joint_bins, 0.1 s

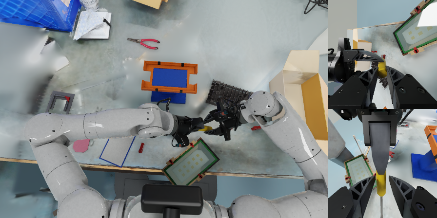R joints -41 -18 37 -112 33 21 76, 310 -142 172, -16 65 -74, 98 19 -5, 33. L joints 14 -48 -3 -125 11 4 -42, 305 -117 186, 11 -74 -67, -17 65 -74, 22. Camera 99 18 1038, 31 2 -95, 5 -100 0

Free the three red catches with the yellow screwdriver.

128 128 128 128 128 128 128 98 128 128 128 128 128 128 128 0
